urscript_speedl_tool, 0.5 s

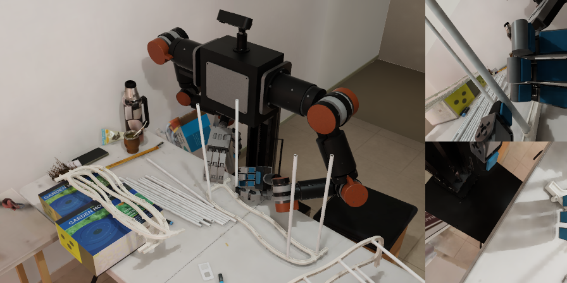R 73 1339 1778, 9 97 22, 71 -22 67, 142, tips -102 -34 149, -166 -203 125, -134 -219 125, -105 -236 124. L 99 1305 1560, -99 -7 -9, -9 9 99, 0, tips -98 74 130, -83 90 117, -48 87 88, -24 101 77. Camera 1380, 0 56 83, 100 0 0

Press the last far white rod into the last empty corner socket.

speedl(in_tool([0.000, 0.000, 0.000, 0.00, 0.00, 0.00]), a=5) # right
rq_move(0) # right
set_thumb([0.000, 0.000, 0.000]) # right
set_index([0.000, 0.000, 0.000]) # right
set_middle([0.000, 0.000, 0.000]) # right
set_ring([0.000, 0.000, 0.000]) # right
speedl(in_tool([-0.003, 0.001, 0.001, 0.00, 0.01, 0.00]), a=5) # left
rq_move(255) # left
set_thumb([0.002, -0.001, 0.001]) # left
set_index([0.001, -0.002, -0.002]) # left
set_middle([0.000, 0.000, 0.000]) # left
set_ring([0.000, 0.000, 0.000]) # left
